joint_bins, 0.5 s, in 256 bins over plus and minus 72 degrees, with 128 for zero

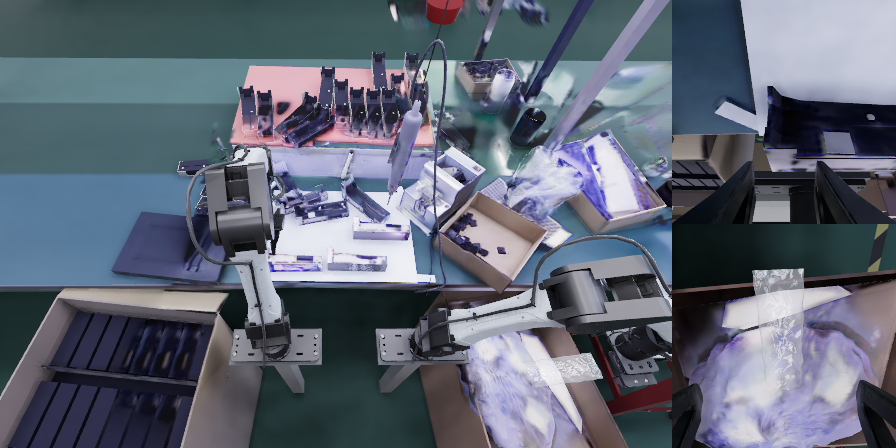R joints -94 125 89 -48 -1 -8, -24 -604 9, 1 -12 -99, -100 -8 0, 97. L joints 7 109 74 -82 -4 6, 226 211 67, -46 0 -89, 0 -100 0, 39. Camera -197 44 843, 54 -2 -84, -1 -100 1

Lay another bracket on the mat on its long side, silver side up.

128 128 128 128 128 128 254 126 99 110 153 132 121 103
